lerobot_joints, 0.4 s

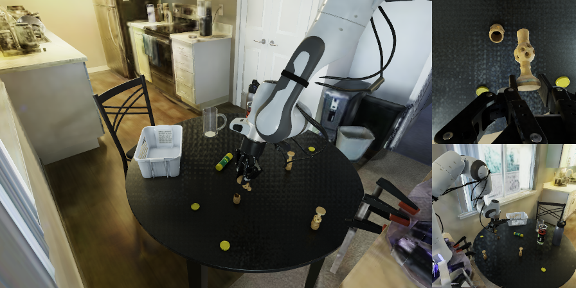R joints 0 52 17 -118 6 176 -71, 537 201 150, 6 24 -97, -97 24 0, 30. Camera 90 678 722, 65 -52 -55, -63 -78 1
{"j1.pos": 0.2, "j2.pos": 52.3, "j3.pos": 16.6, "j4.pos": -117.9, "j5.pos": 5.9, "j6.pos": 175.5, "j7.pos": -70.9, "grip.pos": 35}

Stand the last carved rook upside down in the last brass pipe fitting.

{"j1.pos": -18.5, "j2.pos": 62.9, "j3.pos": 30.5, "j4.pos": -108.5, "j5.pos": -0.4, "j6.pos": 167.3, "j7.pos": -90.0, "grip.pos": 0}
